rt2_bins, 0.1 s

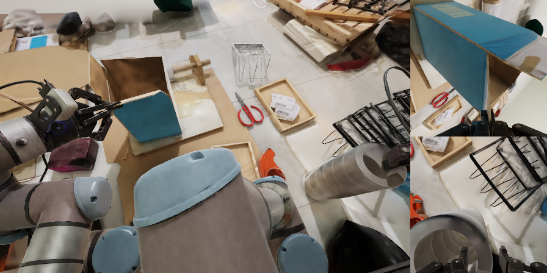R 218 -456 295, -1 1 -100, -11 -99 -1, 44. L 335 246 365, 73 -49 -48, 65 28 70, 3. Camera 72 -1 760, 42 4 -91, 4 -100 -3

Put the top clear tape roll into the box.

0 128 128 128 128 128 128 126 128 128 128 128 128 128 254
